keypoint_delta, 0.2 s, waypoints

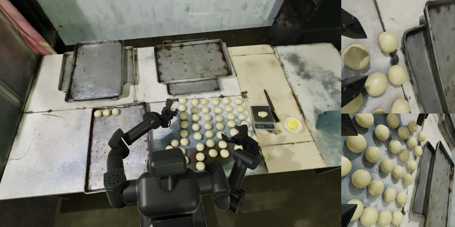R 376 1208 538, -38 57 73, 88 0 47, 108. L -10 1274 742, 19 67 72, 97 1 -26, 69. Camera 1347, -1 88 48, 100 1 0

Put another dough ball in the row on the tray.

L502521511504500500495500502
